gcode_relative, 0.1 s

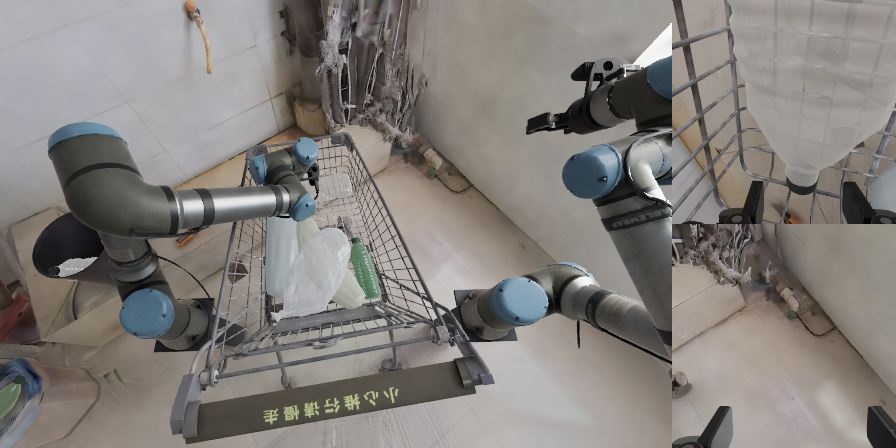R 372 -544 842, 49 -1 -87, -3 -100 0, 87. L 461 188 471, 14 40 -91, -96 -18 -23, 55. Camera -149 -21 1429, 44 0 -90, -3 -100 -2

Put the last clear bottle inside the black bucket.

T1 G91 G1 X0.0 Y0.0 Z0.0 A0.0 B0.0 C0.0 S87.4
T2 G91 G1 X0.7 Y2.4 Z-4.4 A0.3 B0.1 C0.3 S54.7
